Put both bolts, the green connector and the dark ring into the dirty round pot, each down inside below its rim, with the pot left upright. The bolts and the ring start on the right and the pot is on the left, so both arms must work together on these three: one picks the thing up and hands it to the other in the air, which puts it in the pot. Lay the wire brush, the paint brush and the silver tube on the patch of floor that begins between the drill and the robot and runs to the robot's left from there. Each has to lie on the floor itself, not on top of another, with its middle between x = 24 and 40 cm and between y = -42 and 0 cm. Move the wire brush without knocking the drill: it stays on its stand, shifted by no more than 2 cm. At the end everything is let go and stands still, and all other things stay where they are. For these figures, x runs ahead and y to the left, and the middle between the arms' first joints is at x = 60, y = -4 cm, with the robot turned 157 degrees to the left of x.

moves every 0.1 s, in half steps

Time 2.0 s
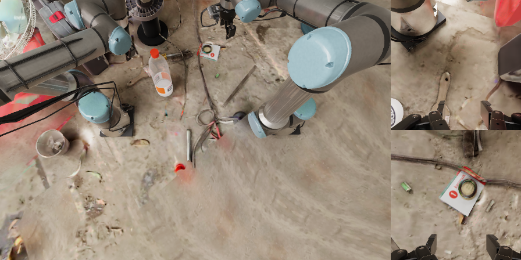C574 R537711431505600507471495596072 L422709394482598488427495568054

R361644508485558514500 L550628451468534516500
R390640507488544512500 L540622458473528513500
R428618504493528508500 L523606469482520509500
R457598503495516504500 L511594477489512505500
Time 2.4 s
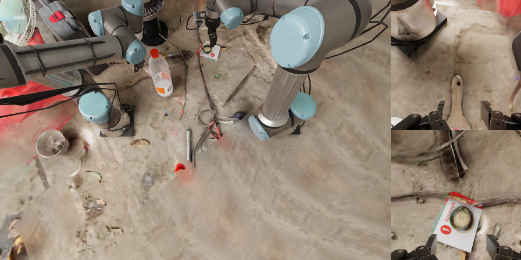C574 R522727432501600501491499600072 L427724389475595480436499577054

R477566502497508504500 L501574484495508503500
R490544498 L497560488
R496524500 L496540493
R497512499 L498524496
